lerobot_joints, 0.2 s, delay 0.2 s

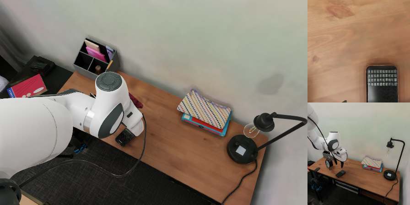R joints 15 10 -11 -139 3 152 63, 495 29 114, 2 1 -100, -29 -96 -2, 78. Camera 267 -212 929, 41 19 -89, 43 -90 0
{"j1.pos": 14.6, "j2.pos": 10.3, "j3.pos": -11.1, "j4.pos": -138.8, "j5.pos": 3.4, "j6.pos": 151.7, "j7.pos": 63.3, "grip.pos": 98}

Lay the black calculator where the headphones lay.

{"j1.pos": 16.0, "j2.pos": 8.9, "j3.pos": -12.6, "j4.pos": -140.1, "j5.pos": 1.1, "j6.pos": 150.3, "j7.pos": 65.1, "grip.pos": 100}
